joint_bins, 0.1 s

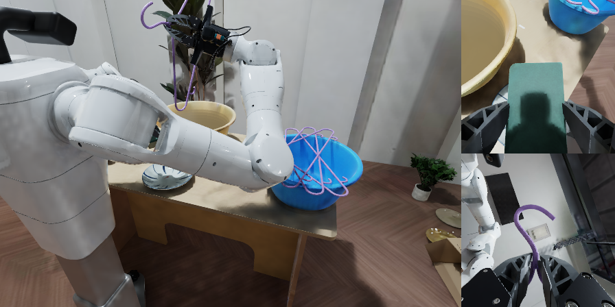R joints -44 -45 71 -98 60 -38 70, 346 -82 581, -27 91 32, 41 -19 89, 13. L joints 9 -30 -2 -123 -107 48 23, 385 41 210, 30 -49 -82, -75 -65 12, 58. Camera -286 -516 637, 79 33 -51, 38 -92 0

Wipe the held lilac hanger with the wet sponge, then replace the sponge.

128 128 128 128 128 128 128 0 130 123 134 131 131 125 134 55
